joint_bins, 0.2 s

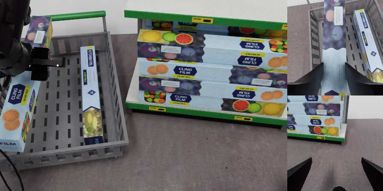R joints -3 5 0 -9 -2 0, 240 -314 111, 97 -4 -26, -4 -100 -1, 92. L joints -16 104 95 -44 -14 -6, 473 210 192, 63 5 -78, -6 -99 -11, 37. Camera -48 18 617, 71 -6 -70, -8 -100 0

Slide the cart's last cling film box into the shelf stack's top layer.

128 128 128 128 128 128 255 115 104 99 148 119 146 0
